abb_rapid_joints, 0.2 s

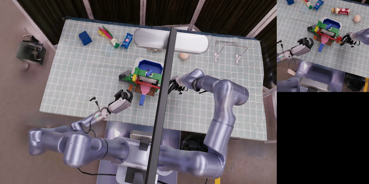R joints 90 -68 1 -82 -61 -26 69, 359 -103 112, -44 75 -49, 70 -5 -71, 40, tips -30 92 116, -48 123 138, -41 79 80, -55 82 68, -71 77 58. L joints -1 -93 -19 -87 -31 -68 -102, 305 127 203, 88 -8 -47, 8 -95 32, 21, tips 9 101 119, 30 115 147, 33 77 94, 46 80 80, 63 78 73. Camera 20 15 1177, 28 4 -96, 14 -99 0
T_ROB_R: MoveAbsJ [89.6,-67.9,0.8,-81.7,-61.2,-26.5,69.0], vmax, fine, tool0;
T_ROB_R: g_MoveTo 39.9;
T_ROB_R: Set_thumb [-30.2,91.7,116.4];
T_ROB_R: Set_index [-47.7,123.3,138.3];
T_ROB_R: Set_middle [-41.5,78.6,80.2];
T_ROB_R: Set_ring [-55.1,82.1,68.0];
T_ROB_R: Set_little [-70.6,76.8,57.9];
T_ROB_L: MoveAbsJ [-1.4,-92.6,-19.4,-87.1,-30.5,-68.1,-102.0], vmax, fine, tool0;
T_ROB_L: g_MoveTo 21.1;
T_ROB_L: Set_thumb [9.0,101.0,119.3];
T_ROB_L: Set_index [29.7,115.3,146.6];
T_ROB_L: Set_middle [32.6,77.4,94.2];
T_ROB_L: Set_ring [45.6,80.3,80.0];
T_ROB_L: Set_little [62.6,77.8,72.8];

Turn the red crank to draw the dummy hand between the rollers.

T_ROB_R: MoveAbsJ [89.9,-68.1,0.6,-81.8,-61.2,-26.6,69.3], vmax, fine, tool0;
T_ROB_R: g_MoveTo 41.1;
T_ROB_R: Set_thumb [-30.2,91.7,116.2];
T_ROB_R: Set_index [-47.7,123.2,138.3];
T_ROB_R: Set_middle [-41.4,78.6,80.1];
T_ROB_L: g_MoveTo 19.8;
T_ROB_L: Set_thumb [9.0,101.0,119.4];
T_ROB_L: Set_little [62.5,77.8,72.7];
